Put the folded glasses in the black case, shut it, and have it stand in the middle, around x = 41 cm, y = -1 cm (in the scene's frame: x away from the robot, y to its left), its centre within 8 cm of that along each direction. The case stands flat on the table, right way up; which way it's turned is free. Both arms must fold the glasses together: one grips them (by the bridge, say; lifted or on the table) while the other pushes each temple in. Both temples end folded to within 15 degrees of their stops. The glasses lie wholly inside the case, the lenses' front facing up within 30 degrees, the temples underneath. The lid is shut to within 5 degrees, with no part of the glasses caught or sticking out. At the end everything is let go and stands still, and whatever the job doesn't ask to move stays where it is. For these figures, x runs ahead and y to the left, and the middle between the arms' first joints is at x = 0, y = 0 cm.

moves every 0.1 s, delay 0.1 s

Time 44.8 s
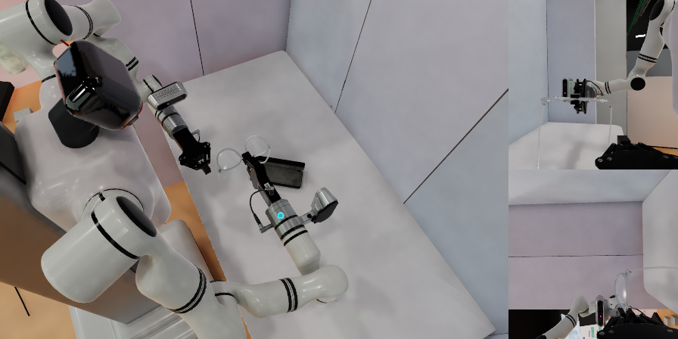C559 R491660358452497588499600502006e481651272 L468675354557503418418500443000e395630438

L496497492497502498500
L498497495
L499498497
hold
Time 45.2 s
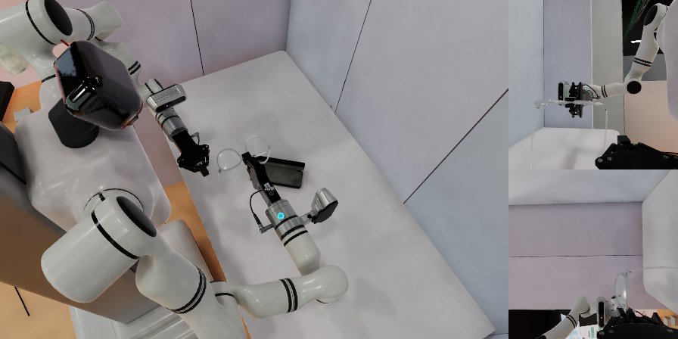C559 R491660358452497588499600502006e481651272 L467674352556500417417500444000e396631437

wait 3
L505502489
L511504480
L517503483
L520502491
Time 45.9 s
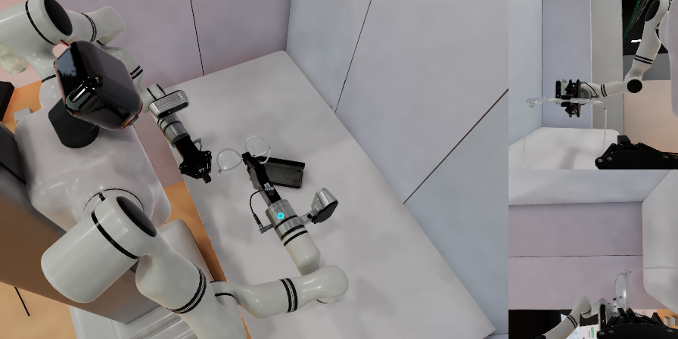C559 R491660358452497588499600502006e481651272 L471676347555500417417499445000e399634435

L527501504
L531497512
L533487514
L529480510
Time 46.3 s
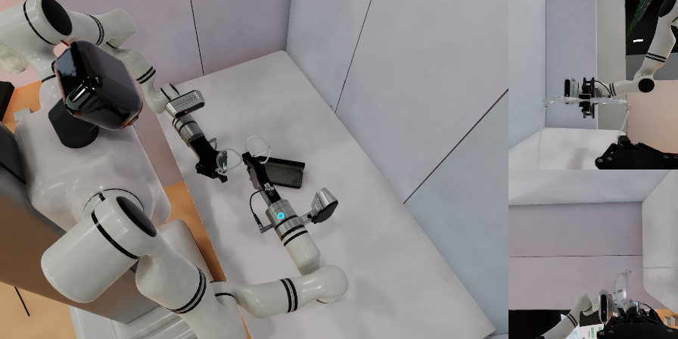C559 R491660358452497588499600502006e481651272 L482675350555500417417499445000e405634435

L519482509
L510486508
L499493515
L492497522
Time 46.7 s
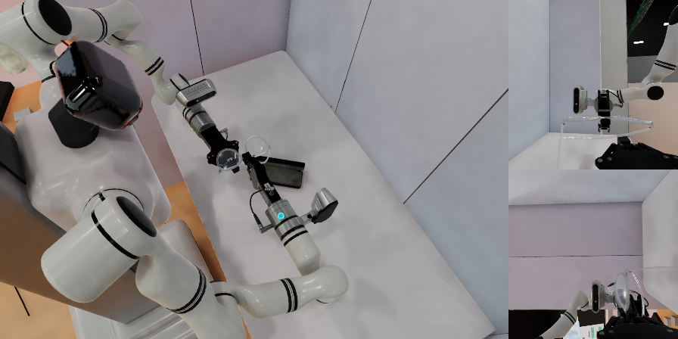C559 R491660358452497588499600502006e481651272 L486668354555500417417500445000e409630437

L501502523500498500500
L513504520500497500500
L525503518500495500500
L530502517500494499500
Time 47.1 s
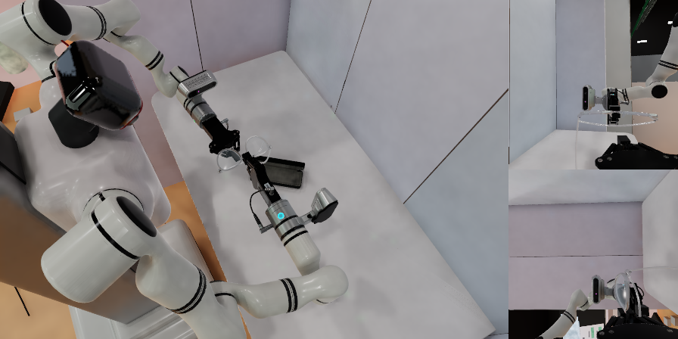C559 R491660358452497588499600502006e481651272 L490670363559500419419499441000e410629437

L532502517500494499500
L532502516499495500500
L532502516499495500500
L528501513500495499500
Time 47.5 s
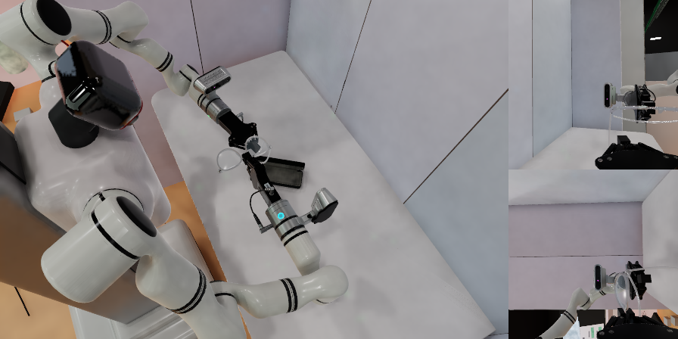C559 R491660358452497588499600502006e481651272 L503673370566501424424499434000e415632434

L523501506500496499500
L520503501
L514504489499499500500
L509504477
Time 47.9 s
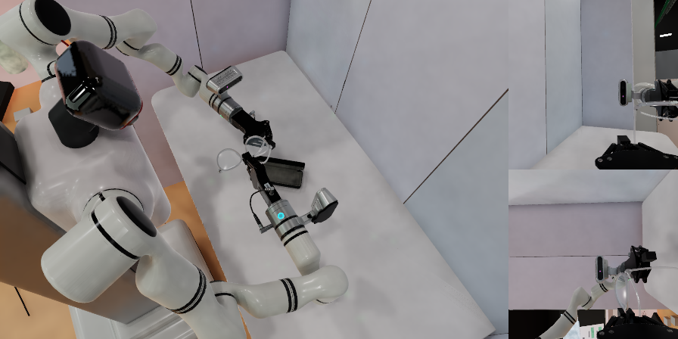C559 R491660358452497588499600502006e481651272 L511674372568501427427500432000e419634431

L494505477
L482504483
L474501487
L475499489
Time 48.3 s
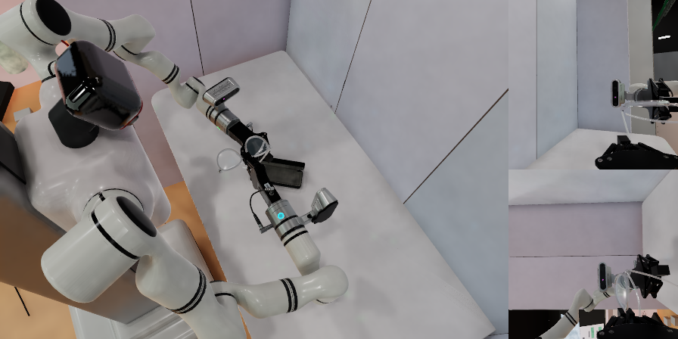C559 R491660358452497588499600502006e481651272 L505675362568499427427500432000e415636430

L482499493
L485494494
L484486490
L488484492
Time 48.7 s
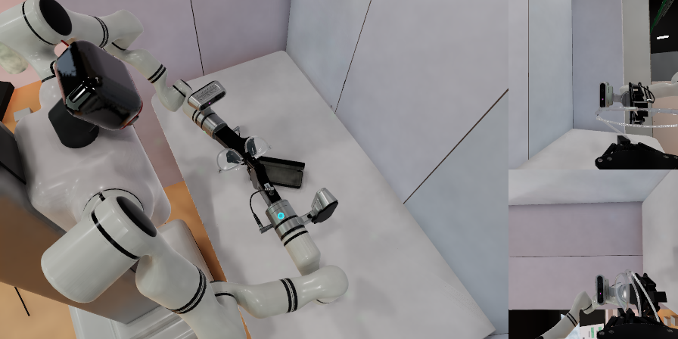C559 R491660358452497588499600502006e481651272 L498672357568500427427500432000e408635433

L493486496
L497492500
L499498502
L501500503
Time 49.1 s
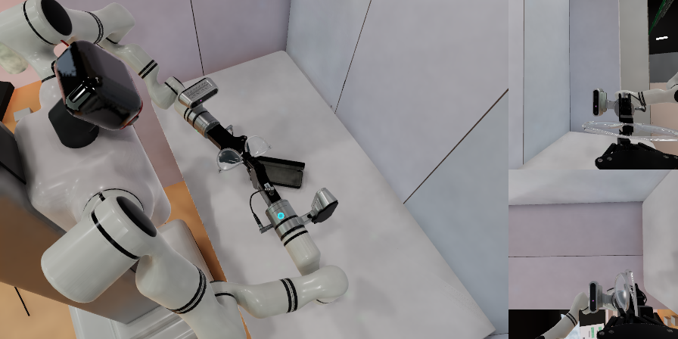C559 R491660358452497588499600502006e481651272 L495667355568500427427500432000e404633436

L501500502
L501500502
L501500502
L501500502
L501500502
L501500502
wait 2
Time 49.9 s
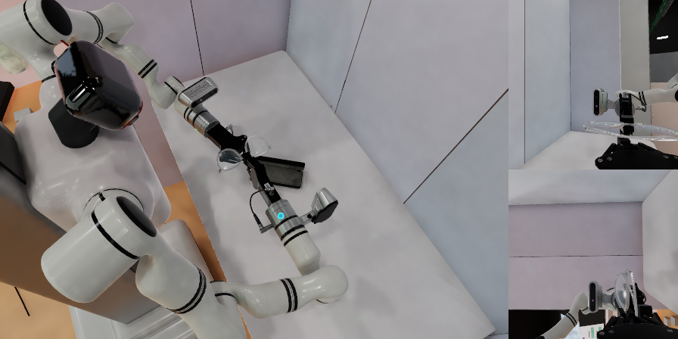C559 R491660358452497588499600502006e481651272 L495667355568500427427500432000e403632436

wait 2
L493503508
L486506516
R502505502498502500495 L481511523501499501500
R505510503496503500495 L480512527501499502500
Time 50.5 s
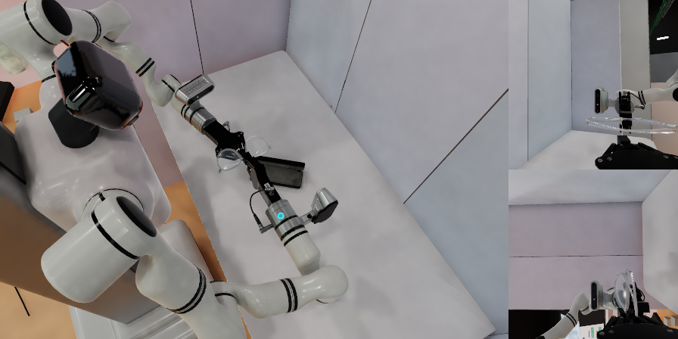C559 R491661359453498588499600501006e480651271 L491669361569500428428500431000e401631437

R504510503497503500495 L484511522501499502500
R507517505495506499495 L495512522503496505500
R510525507491509499495 L504514524505494509500
R512529508489511499495 L513517529507492512500
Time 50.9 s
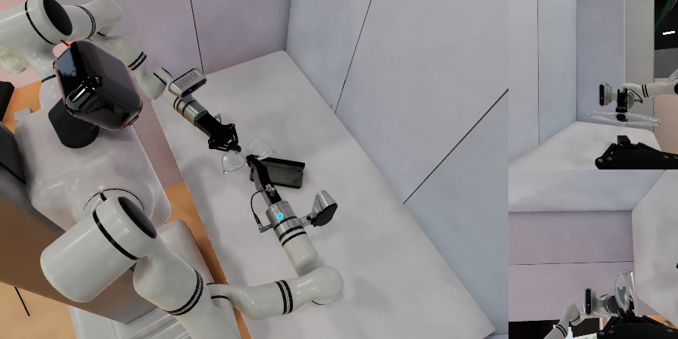C559 R494667360459505591500600494006e478652270 L488673370572506431431498428000e397628439

R513529509490511498495 L518517529508491513500
R508519506494507499495e491501491 L512511518505494508500
R508519505494507500495e491501490 L512511518505494508500
R513524506492510499495 L516514522506491511500
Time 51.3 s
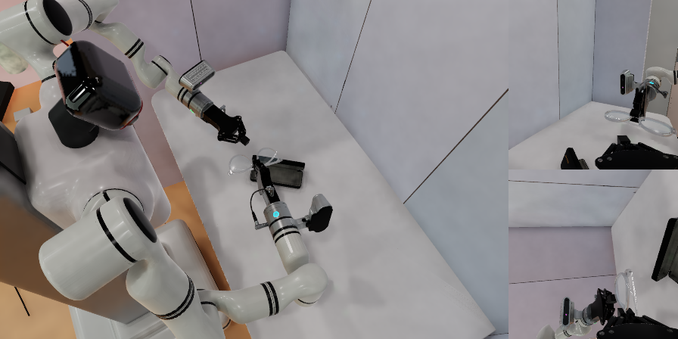C559 R499678364473518594500598481006e471654268 L494680380577525441441494420000e396622443

R508518504494508499495 L512509517505494507500e498494503
R507518506494508499495 L511511517505494508500
R511525508492510499495 L515516523506491511500
R507518505494507500495e494500494 L512510517504493507500
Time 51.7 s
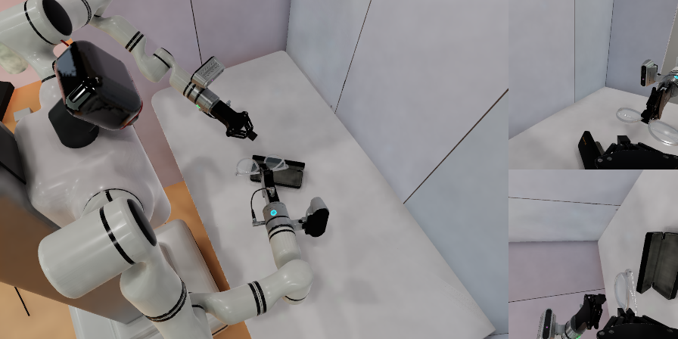C559 R503687366486530594499595470006e466655267 L501685390579539453452493413000e396619444

R508518505494508500495e494499492 L512511513505494508500
R515526506492511498495 L516517516506491511500
R514531508491512498495 L519519512507489512500
R511525508492511499495 L515521503506491511500
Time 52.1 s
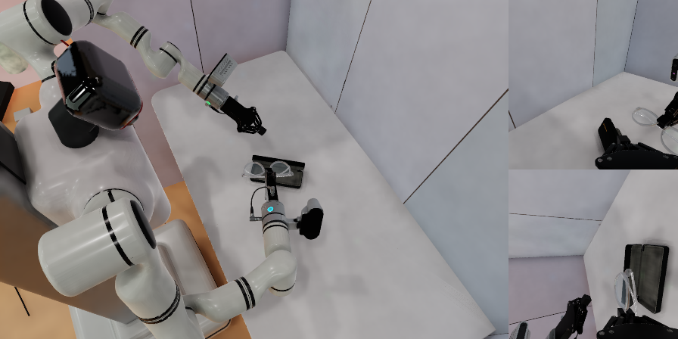C559 R507698369499540592496592460006e462655266 L507691397578554468465496407000e399621443

R508517506495508499495e497499495 L509515497503495508500
R507514504496506499495e502498492 L508514496503495507500
R509513501496506499495 L509512494504495506500e510521486
R507511502496505499495 L507511490503496505500
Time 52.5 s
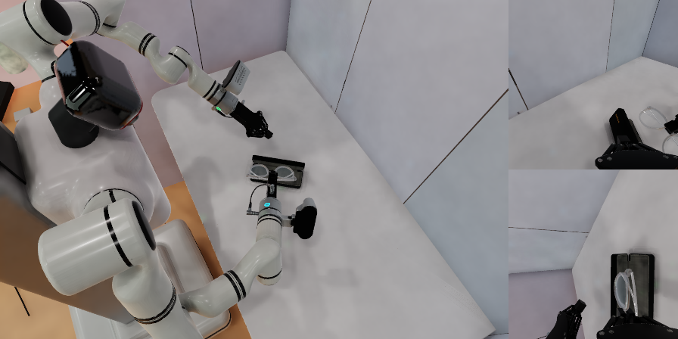C559 R510704370509547588493588454006e460655266 L511697397574564478473497404000e403627439

R503508504497504500495 L506509493502497504500
R503506503498503499495e506497493 L505507494501498503500
R502503502e510496489 L503503497
R504503500499502499495 L503503497501499502500
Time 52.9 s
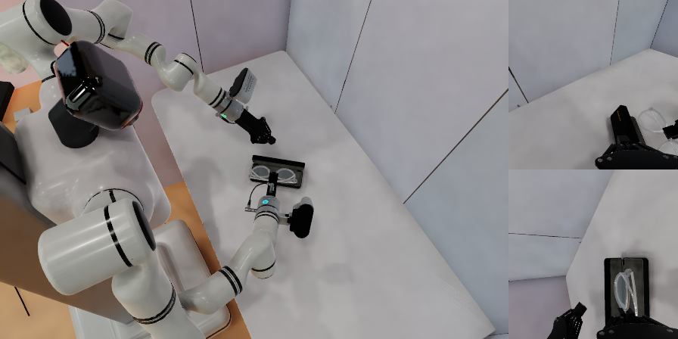C559 R511707371513549586491587451006e460655266 L512700395572567481477498403000e407632435

R504504501499502500495 L504505498502498502500
R502505503498502500495 L505505495502498502500
R503505503498503500495e507498496 L504506495501498503500
R501502503e509497494 L503503496
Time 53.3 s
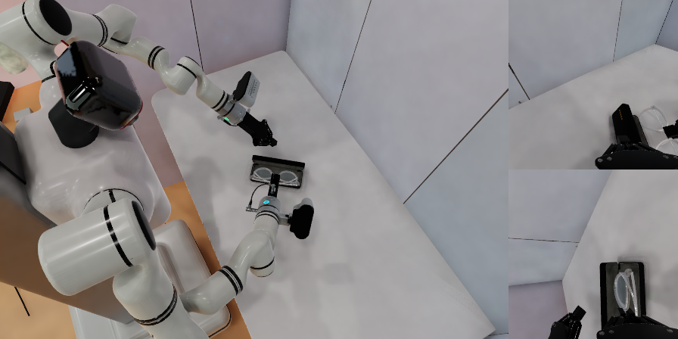C559 R512710372515552584489586450006e462655265 L514703395570570485480500402000e409634434

R503501500 L502501498
hold
hold
L500499498
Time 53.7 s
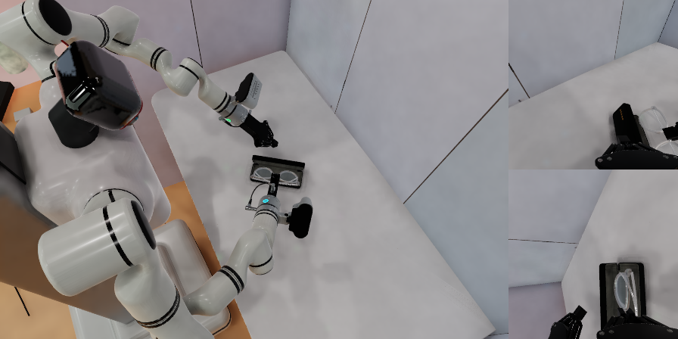C559 R513710372516552584489586449006e463654264 L514703394569571486480500402000e410635433

L500499498
L500500498
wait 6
R501507507
R503513514
R503515518501499500495
R504516519e515501516
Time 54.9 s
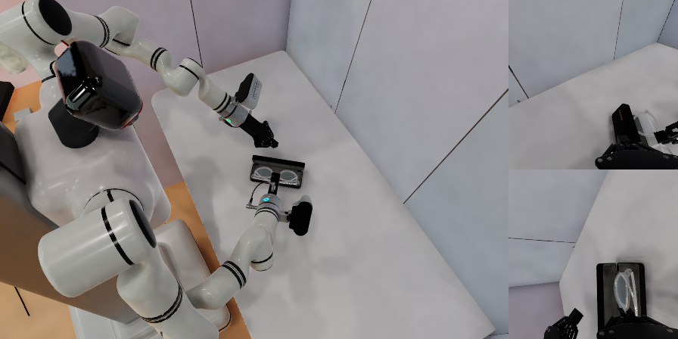C559 R514715376516552584491585449006e466655268 L514703394569571486480499402000e410635433

R502514513e513499511
R501510508
R501511504
R500511504
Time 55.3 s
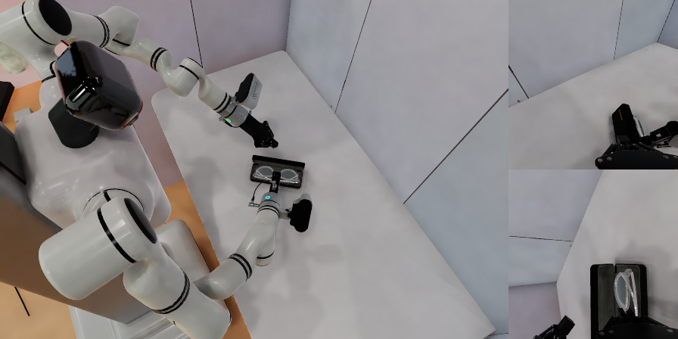C559 R515721379516552584491586449006e469655273 L514703394569571486480499402000e410635433

R499506502500500501514e504500503
R499500502500500501507e505499498
hold
hold
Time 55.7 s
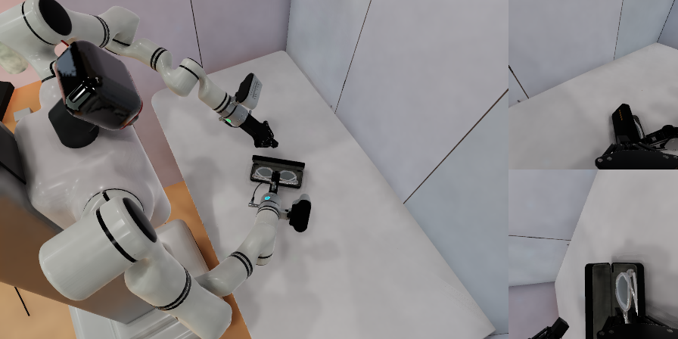C559 R514723380515552584490586449013e470655274 L514703394569571486480499402000e410635433

hold
hold
hold
R499496494
R498492488
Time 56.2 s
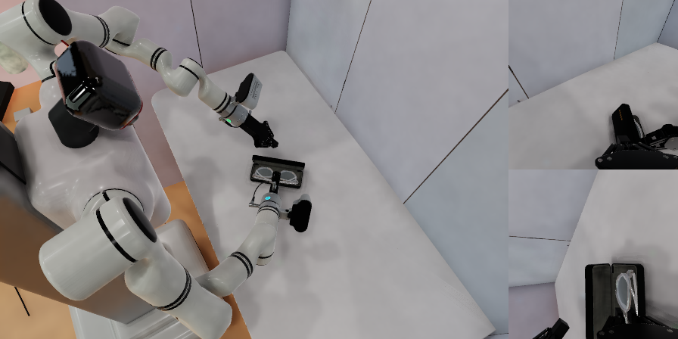C559 R514721380515551585490586450012e470655272 L514703394569571486480499402000e410635433

R498489482
R498485481
R498482483e508489471
R499482485e509488474
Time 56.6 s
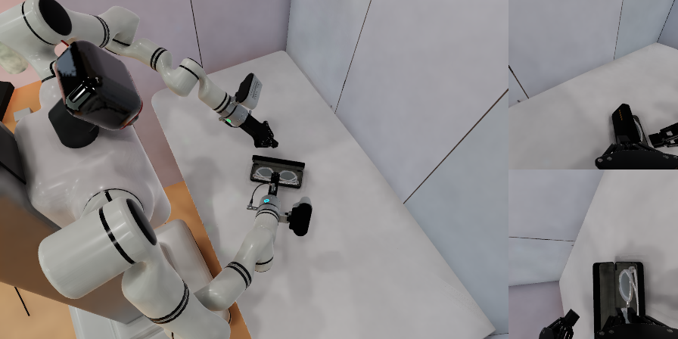C559 R512714374515551585489586450012e470653265 L514703394569571486480499402000e410635433

R502491489
R502500494
R499502498
R499502499
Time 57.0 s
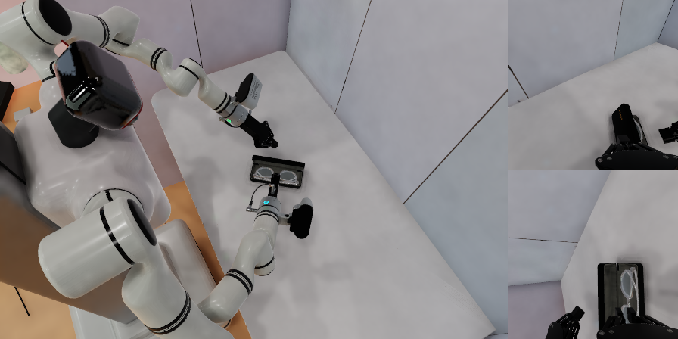C559 R513712372515552584491586449012e472650260 L514703394569571486480499402000e410635433

R500501499
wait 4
R499495495500500500540 L503508495
R499488491500500500540 L507516490501499500500
R498480486500500500531 L507519484
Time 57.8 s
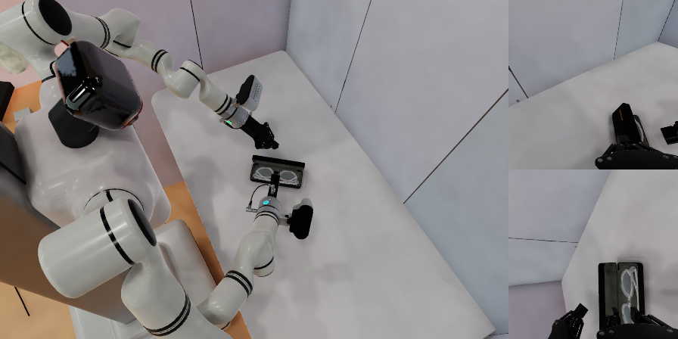C559 R513709371515551585490586450043e471649257 L515706393569571487481500402000e411637430

R497474482499500499512 L506517482
R497474480 L501513481
R499476480 L497507478e494519478
R499483485 L494504480e492517479
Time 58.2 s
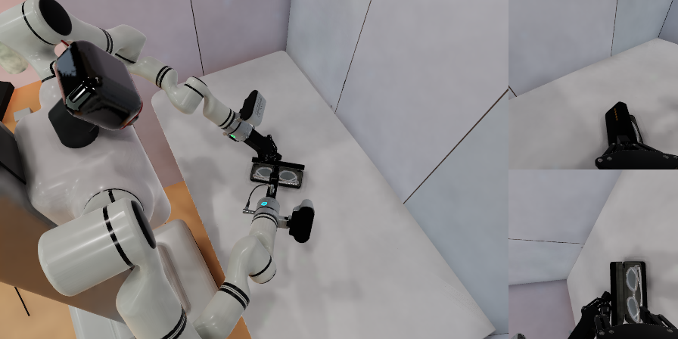C559 R511699365516551584490586450055e470646250 L517711386570571487481501402000e413642424

R499488489 L495502484
R499494494 L492487494499499500535
R500499497 L489472500499499500535
L493480506500499500526
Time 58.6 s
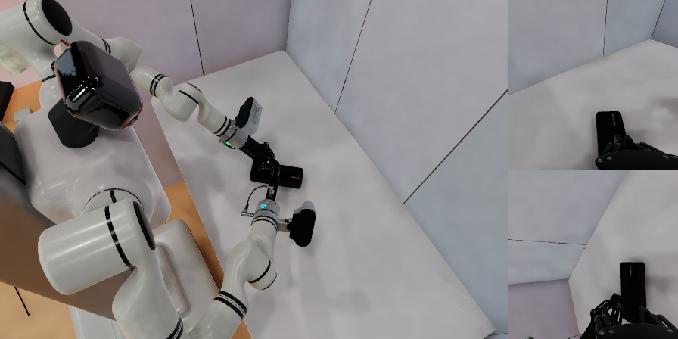C559 R511694361516552584491586449055e469643246 L513705380570570486480499402027e410646420

L492484508501499501508
L490480506e493500502
L492478505e493501501
L492485504
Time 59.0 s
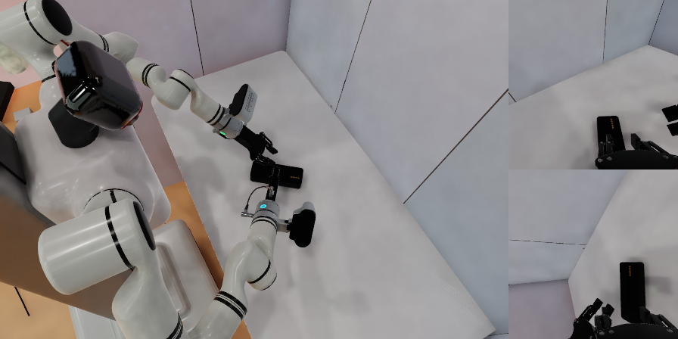C559 R511694361516552584490586449055e469643246 L510697381570570487481500402034e408645422

L494487503
L497493504
L498494503
L498493503
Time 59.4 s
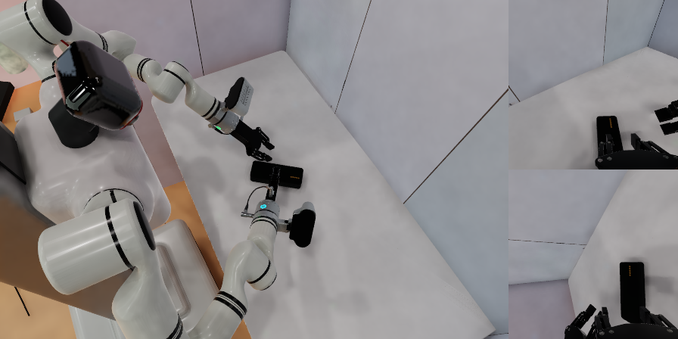C559 R511694361516552584491586449055e469643246 L508694382569571487481500402034e407644423

L498492503
L497494503
L498494502e498502498
L498494502e498502498
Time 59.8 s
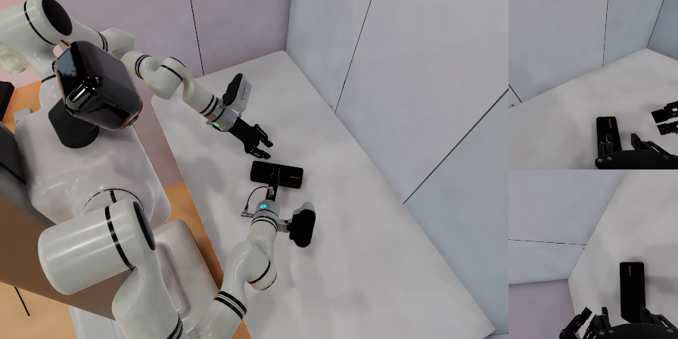C559 R511694361516552584491586449055e469643246 L507690382570571487481500402034e407644424

L497495501
L498497501
L500499503
L500500503
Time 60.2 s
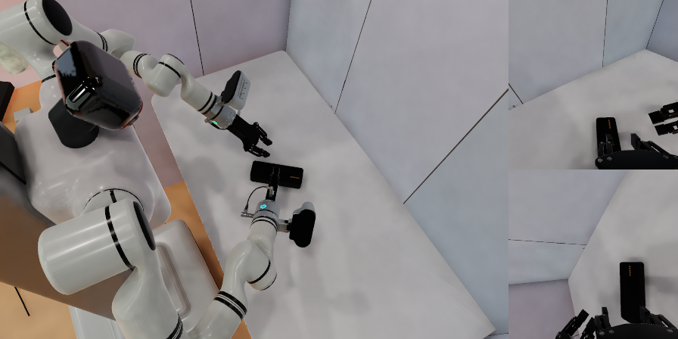C559 R511694361516552584491586449055e469643246 L507689382569571486481500402034e407644424

L500500502
hold
hold
hold
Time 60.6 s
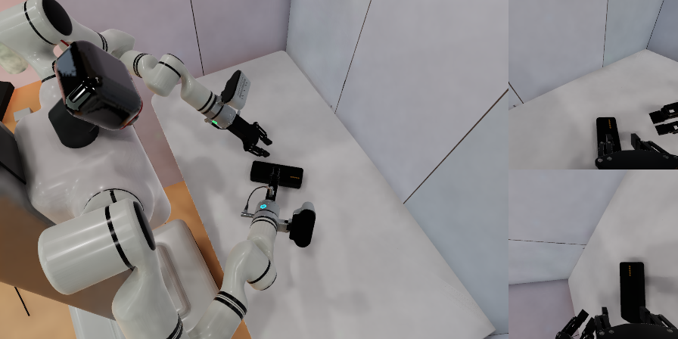C559 R511694361516552584491586449055e469643246 L507689382569571487481500402034e407644424

hold
hold
hold
hold
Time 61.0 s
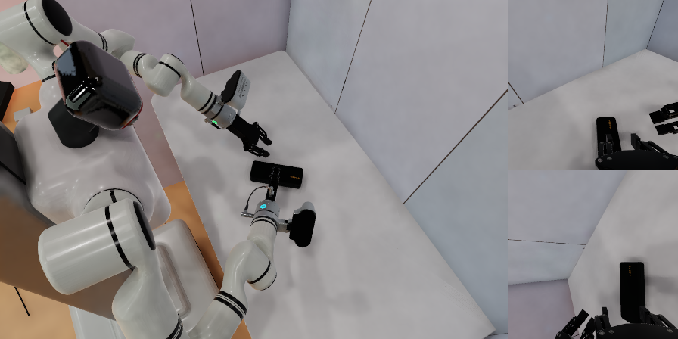C559 R511694361516552584491586449055e469643246 L507689382569571487481500402034e407644424

hold
hold
hold
hold
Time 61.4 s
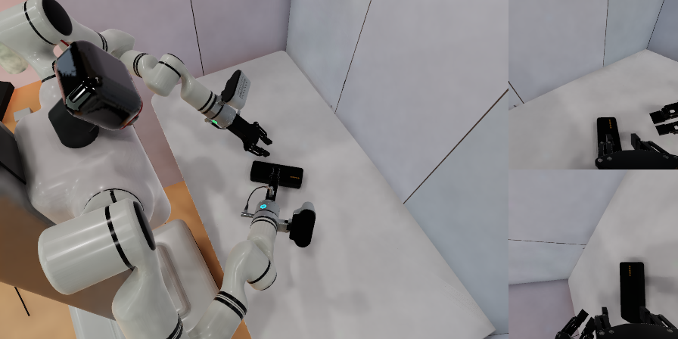C559 R511694361516552584491586449055e469643246 L507689382569571487481500402034e407644424

done
